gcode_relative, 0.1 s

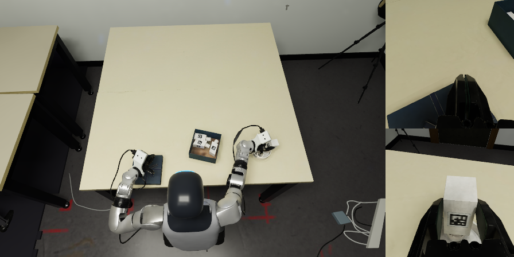R 346 -420 85, 17 -92 -34, -98 -19 3, 35. L 298 176 104, 74 -51 -44, -56 -83 1, 0. Camera -108 -12 1171, 46 -1 -89, -4 -100 -1

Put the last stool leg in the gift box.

T1 G91 G1 X-0.1 Y-0.5 Z9.4 A0.0 B0.0 C0.0 S15.1
